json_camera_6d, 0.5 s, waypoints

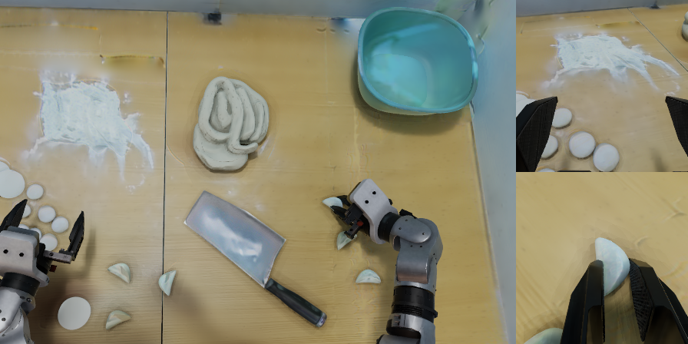R 145 59 871, -63 -29 72, 66 -70 29, 16. L -313 59 729, 14 -82 56, 97 22 8, 82. Camera 839, 15 -24 -96
{"right": {"position": [0.145, 0.059, 0.871], "rotation": [-0.413, -0.655, -0.632, 0.656, -0.696, 0.293], "gripper": 0.016}, "left": {"position": [-0.313, 0.059, 0.729], "rotation": [0.188, -0.532, -0.826, 0.972, 0.221, 0.079], "gripper": 0.082}}

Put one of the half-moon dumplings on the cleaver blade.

{"right": {"position": [0.103, 0.054, 0.816], "rotation": [-0.418, -0.643, -0.642, 0.643, -0.708, 0.290], "gripper": 0.013}, "left": {"position": [-0.313, 0.059, 0.729], "rotation": [0.188, -0.532, -0.826, 0.972, 0.221, 0.079], "gripper": 0.082}}
